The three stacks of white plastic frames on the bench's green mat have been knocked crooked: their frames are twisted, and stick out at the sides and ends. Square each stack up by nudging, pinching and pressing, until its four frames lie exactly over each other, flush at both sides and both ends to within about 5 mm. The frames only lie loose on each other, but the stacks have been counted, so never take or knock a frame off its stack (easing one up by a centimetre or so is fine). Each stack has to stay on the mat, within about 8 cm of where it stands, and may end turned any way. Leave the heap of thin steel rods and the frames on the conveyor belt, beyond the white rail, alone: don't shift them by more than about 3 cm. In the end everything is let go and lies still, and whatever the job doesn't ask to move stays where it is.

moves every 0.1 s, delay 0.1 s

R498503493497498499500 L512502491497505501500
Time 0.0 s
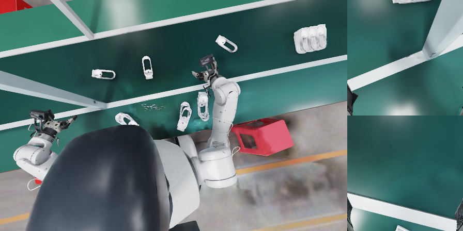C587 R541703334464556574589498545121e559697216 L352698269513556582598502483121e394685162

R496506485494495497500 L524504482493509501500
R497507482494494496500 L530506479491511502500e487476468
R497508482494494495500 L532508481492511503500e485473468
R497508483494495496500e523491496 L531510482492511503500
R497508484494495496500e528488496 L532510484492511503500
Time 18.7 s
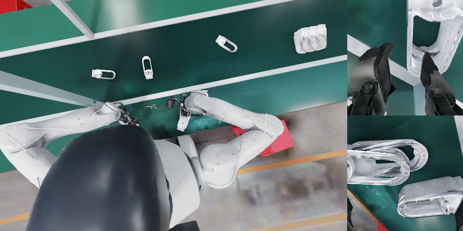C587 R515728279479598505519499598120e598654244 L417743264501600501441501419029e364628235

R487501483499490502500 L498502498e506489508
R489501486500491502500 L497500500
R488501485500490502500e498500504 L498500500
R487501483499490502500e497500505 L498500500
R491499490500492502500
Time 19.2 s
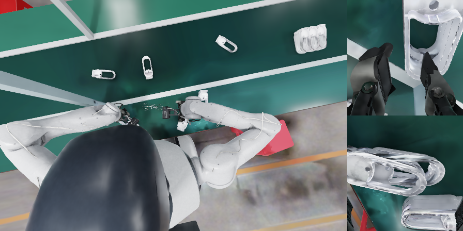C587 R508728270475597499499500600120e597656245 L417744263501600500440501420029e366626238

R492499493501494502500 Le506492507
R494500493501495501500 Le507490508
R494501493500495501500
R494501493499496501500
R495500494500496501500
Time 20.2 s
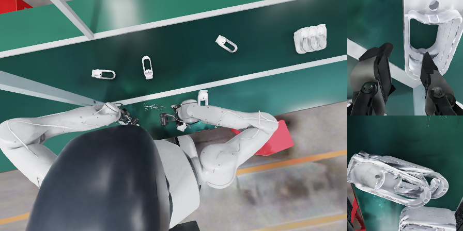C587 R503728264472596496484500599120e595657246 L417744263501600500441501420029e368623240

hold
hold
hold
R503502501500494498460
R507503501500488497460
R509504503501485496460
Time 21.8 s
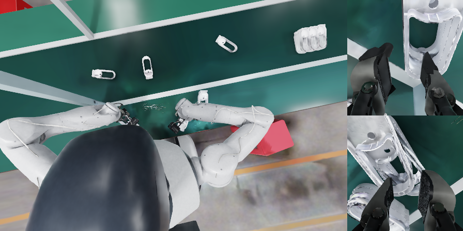C587 R512737265494600493421500562029e591656253 L417744263501600500440501420029e369622240

R503505503502491498500
R502506504503490498500e492484518
R502506503503489498500
R501504504502492499500
R500504502502493499500
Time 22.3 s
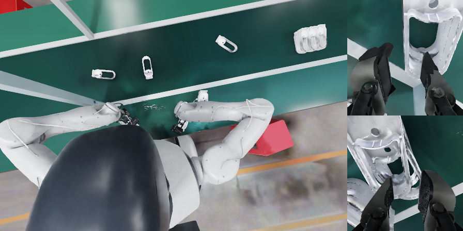C587 R513741265498600496412500547029e588650261 L417744263501600500440501420029e369622240

R501506502503491499500
R500506500502490499500
R501503501501494499500e493492509
R500500502
R500500503
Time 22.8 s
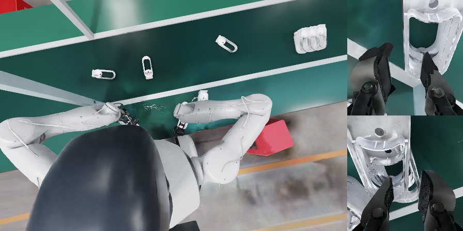C587 R513743265499600498406500535029e586647264 L417744263501600500440501420029e369622240

hold
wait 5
R500513500500501500500 L500514500
R501527500501502500500 L500529501
R502520497500502499494 L500522497499500501494
R502507496499501499494e491492510 L500508496499500501494
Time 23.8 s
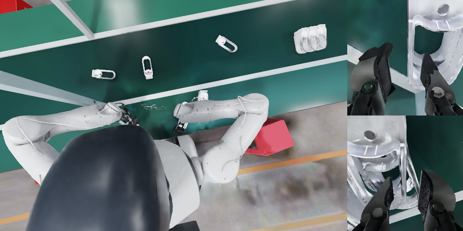C587 R513749266499600500407499537027e584648265 L417750264501600501441501420028e370626242

R500501499499500500488e490486513 L500502499500500500488
R501500502500499499488 L500502499500500500488
R500499502500500499490 L500501499500500500489
R501500500500500500492 L500500500500500500492
R500497504500497500494e491482512 L500496500500500500494
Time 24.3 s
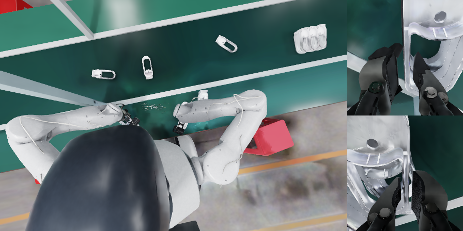C587 R513750266500600499407500537009e581645269 L417751264500600500441500420009e371627242

R500493506500493500495e487476515 L500493500500500500495
R499494513501489499495 L500494501500500500495
R498498516501487500500 L500497502500499500495
R498502516501487500500 L500500501500499500495
R499504516501487499504e477478516 L500502502501500500504
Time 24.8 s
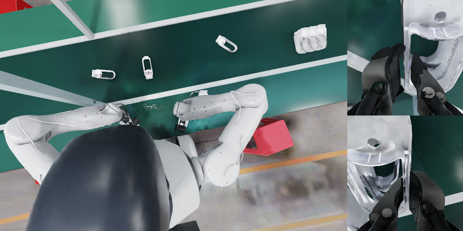C587 R512748270499600499402499521006e577639273 L417750263501600500441500419006e370626242

R500504510500492499500e476478516 L500503502
R502502508501497498500 L500504500
R502501503501500499520 L500503500500500500520
R501501500500500500520e488489506 L500501500500500500520
R501509499500500500514e483492509 L500509501500500500513
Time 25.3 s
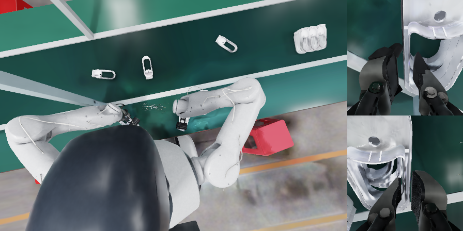C587 R511750273499600499401500513016e570634278 L417751264501600500441501419017e371628242

R502516502 L500519500
R503512501500499499488 L501514498499500500488
R502505500499499499494 L500505498499500500494
R501501501500500499489 L500501500500500500489
R501500501500500500491 L500500499500500500491
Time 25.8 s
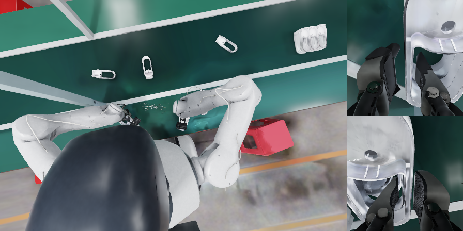C587 R511754273500600499401500512015e566633280 L417755264501600500441501419015e372630243

R501500500500500500492 L500500499500500500492
R501499501500500500495 L500500500500500500495
R501500501500500500495 L500500500500500500495
R501500500500500500495 L500500500500500500495
R500500500500500500495 L500500499500500500495
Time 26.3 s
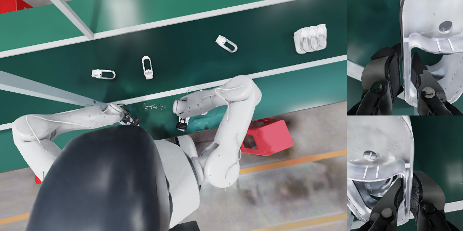C587 R512754273500600499401500512006e566633280 L417755264501600500441501419006e372630243

R501496497500503500504 L500497499500500500504
R501492493500506500500 L501493499
R502494489500509500500e503497499 L501494500
R502498487500511500500e502500499 L501497501
R504501486500511500500 L501500500
